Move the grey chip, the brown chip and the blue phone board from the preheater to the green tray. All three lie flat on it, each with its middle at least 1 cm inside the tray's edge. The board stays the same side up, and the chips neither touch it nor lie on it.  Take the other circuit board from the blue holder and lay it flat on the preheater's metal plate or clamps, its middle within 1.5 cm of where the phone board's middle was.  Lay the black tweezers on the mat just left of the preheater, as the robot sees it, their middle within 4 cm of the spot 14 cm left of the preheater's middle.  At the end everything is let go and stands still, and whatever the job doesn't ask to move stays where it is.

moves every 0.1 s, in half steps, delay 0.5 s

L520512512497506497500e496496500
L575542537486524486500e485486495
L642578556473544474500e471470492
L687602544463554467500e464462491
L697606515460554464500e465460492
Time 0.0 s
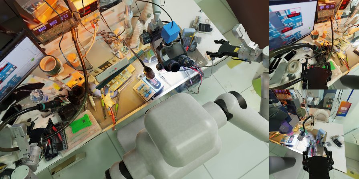C575 R599729362435560546560504580071e648718259 L400730270486557581599499517070e459734176

L674588488464546469500e470464495
L614556479475530480500e480476497
L547524488488512492500e489490500
L509506496
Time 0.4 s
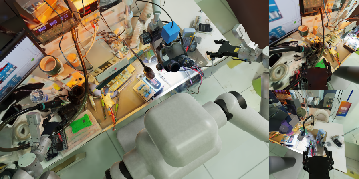C575 R599729362435560546560504580071e648718259 L420741278511567574599487497070e456731176

hold
hold
hold
L503500503e499500503
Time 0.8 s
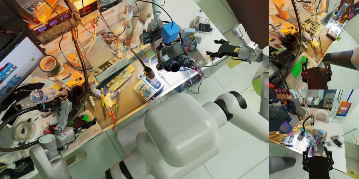C575 R599729362435560546560504580071e648718259 L449755277541575551591466476070e451725174

L509500507502502499500e496504506
L517500515503506497500e494508513
L524500523504510494500e491514521
L531498531506512493500e489518528
L541498538507512495500e489520532
L547496542509516494500e487520537
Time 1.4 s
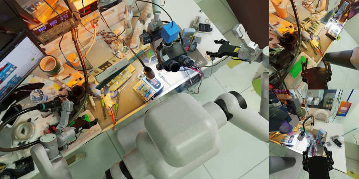C575 R599729362435560546560504580071e648718259 L450756277542575551591466476070e450725175

L556494545508520493500e483522545
L560492549508522493500e480520553
L567490549509524494500e479518556
L570490548509526496500e478514560
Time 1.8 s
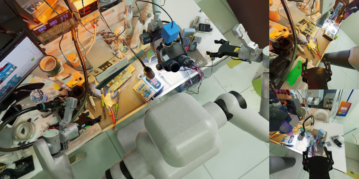C575 R599729362435560546560504580071e648718259 L456756282548572549587464468070e448728180

L573490544508528499500e476510565
L574490542507530502500e474504570
L574490535508532503500e471498574
L572492530507534506500e472492576
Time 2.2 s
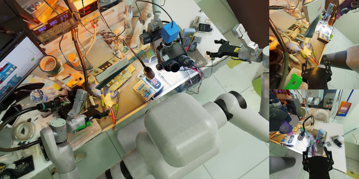C575 R599729362435560546560504580071e648718259 L468755291559568545580461453070e444731190

L569496522504534509500e470484576
L563500518503532512500e472478576
L554506511501532514500e473472573
L547510505500532517500e474466570
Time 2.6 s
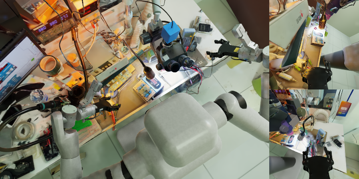C575 R599729362435560546560504580071e648718259 L482754298566566536570464438070e440732201

L535514501499528520500e476460565
L525518499499526520500e478456560
L514520497499524520500e481454555
L504522494498522522500e485454549
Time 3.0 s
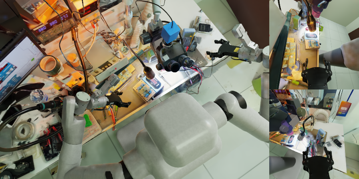C575 R599729362435560546560504580071e648718259 L496755302568571519554470421070e434728217

L497522493498520522500e487454544
L493520494497516520500e489456539
L487518494497514519500e491460532
L485516495498512516500e493464526
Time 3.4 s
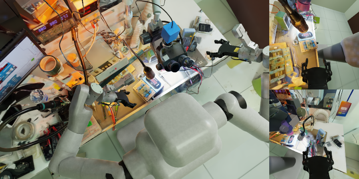C575 R599729362435560546560504580071e648718259 L502758301561579507543474414070e430721228

L484512498499508513500e495472519
L488508498499506509500e497478514
L494504500500504504500e499486509
Le500494506
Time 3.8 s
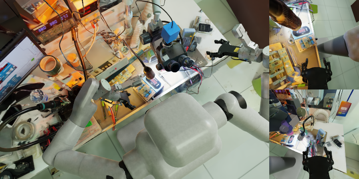C575 R599729362435560546560504580071e648718259 L501763300550587498535478409070e427713236

hold
hold
hold
hold
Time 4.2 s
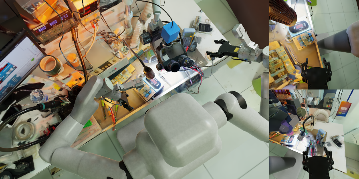C575 R599729362435560546560504580071e648718259 L498765299542590495532479408070e426708239

hold
L506500504501504504500e503496512
L523500515509520507500e510488537
L544498530518540514500e521476569
L557496540527556524500e534460598
L564496542532570532500e549440614
L561500540533580541500e566422618
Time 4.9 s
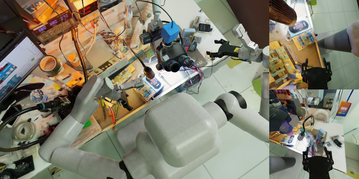C575 R599729362435560546560504580071e648718259 L498765299541591494531480407070e427706243

L550504539534582547500e583410612
L534506536531580552500e592404597
L517504536528574554500e597406578
L502502533522564551500e591418557
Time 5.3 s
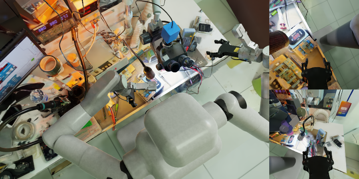C575 R599729362435560546560504580071e648718259 L507765306528596498502497400070e432700255

L494500528517548543500e575438537
L494500517510528526500e547462520
L495500509504510511500e519484505
L497500503
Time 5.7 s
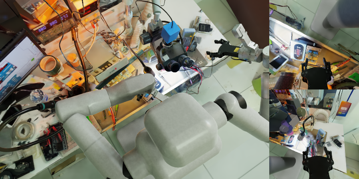C575 R599729362435560546560504580071e648718259 L517766315494599516439509421070e449682277

hold
hold
hold
L500500500500500500486
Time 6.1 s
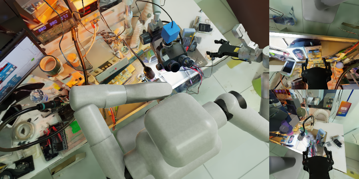C575 R599729362435560546560504580071e648718259 L516766319479594527422501437070e461673283

L503500497500502500486
L503502497500502500478e515472500
L501504497500500500485e520464501
L497502503501500502478
L499504503500500500485
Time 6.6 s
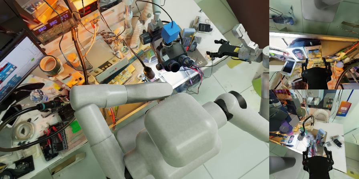C575 R599729362435560546560504580071e648718259 L516766319479594527422500437068e461672283

L500506500500500500479
L500510500500500500486e513486501
L502510499500500500492e513484501
L496506501
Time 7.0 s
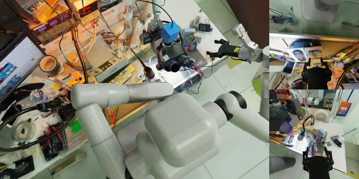C575 R599729362435560546560504580071e648718259 L516767319479594527422500438039e464668283

L498506501
L500506500
L502506499499500498494
L502504499499500498494
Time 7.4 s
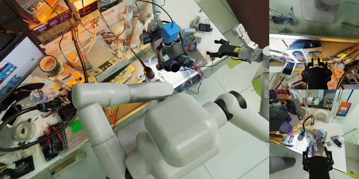C575 R599729362435560546560504580071e648718259 L516768319479594527422500438019e465667284

L500504500500500500490e506494500
L500504500500500500493e507494502
hold
hold
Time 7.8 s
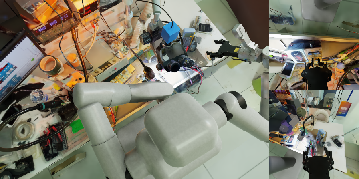C575 R599729362435560546560504580071e648718259 L516769319479594527422500438017e466667284

L500496500
L500492500
L500486500
L500484500
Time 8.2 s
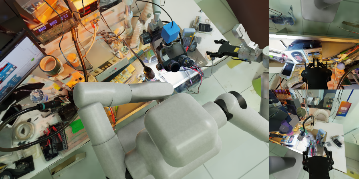C575 R599729362435560546560504580071e648718259 L516770319479594527421500438009e466666284

L502490499
L502496499
hold
hold
L481496495500494500500e484498491
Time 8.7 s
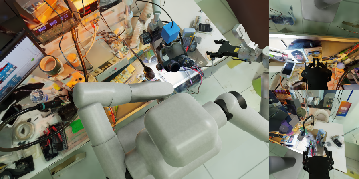C575 R599729362435560546560504580071e648718259 L516768319479594527422500438009e466665284

L433490481500478500500e445500474
L384486462499460498500e407502449
L367488441497452497500e389508430
L384492434496456495500e400512426
L426498449496470495500e435510444
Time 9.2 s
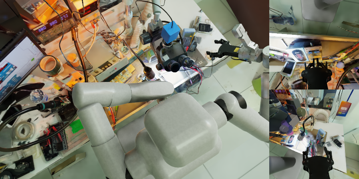C575 R599729362435560546560504580071e648718259 L515767319479594527422500437009e462665281

L469500476497486499500e473506476
L493500494
hold
hold
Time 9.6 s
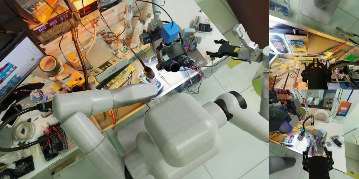C575 R599729362435560546560504580071e648718259 L494764310473594519442500419009e449665273

hold
L473506498501492502500e489502487
L404518484501472508500e462508457
L327532454499450513500e434514419
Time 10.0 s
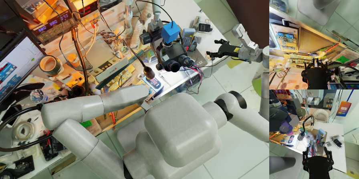C575 R599729362435560546560504580071e648718259 L487764306473595515450499413009e440667265

L287546412493434516500e421522387
L295550377491432516500e430526377
L338546368490440513500e447526388
L404532398491460506500e470518424
L463516454496484501500e489508466
L490504491
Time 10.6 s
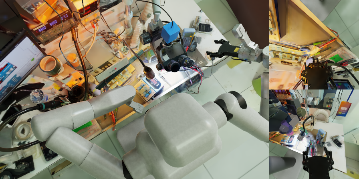C575 R599729362435560546560504580071e648718259 L457770297461592505478496402009e432669254

hold
hold
hold
L501504502
